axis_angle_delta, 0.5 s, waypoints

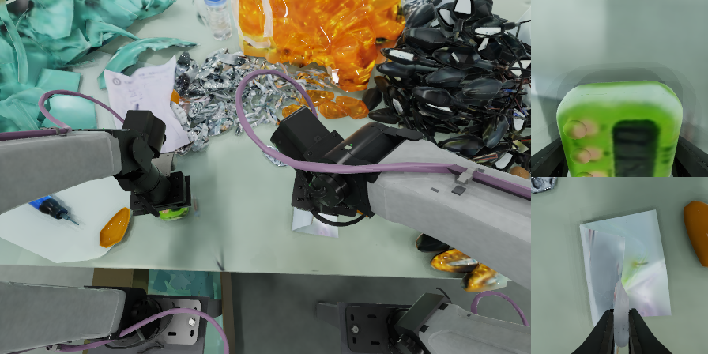R 223 -83 98, 24 -5 -97, -15 -99 1, 8. L 225 230 16, -1 -1 -100, 21 -98 1, 64. Camera 53 5 567, 41 3 -91, 4 -100 -2

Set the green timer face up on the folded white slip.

right position: -0.2 0.0 -0.5; rotation: 0.45 0.83 0.33 1.3; gripper: 0.0
left position: 0.0 0.0 0.0; rotation: -0.06 0.63 0.78 0.2; gripper: 5.9
